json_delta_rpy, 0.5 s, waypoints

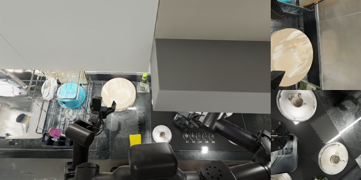R 362 -245 101, 24 24 -94, 81 -58 6, 3. L 476 226 210, 80 -12 -59, -15 -99 0, 103. Camera 36 54 1279, 43 -1 -90, -1 -100 1

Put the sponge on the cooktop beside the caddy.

{"right": {"position": {"x": 2.0, "y": 1.2, "z": 0.0}, "rotation": {"roll": 0.0, "pitch": -0.6, "yaw": 0.3}, "grip": 0.26}}
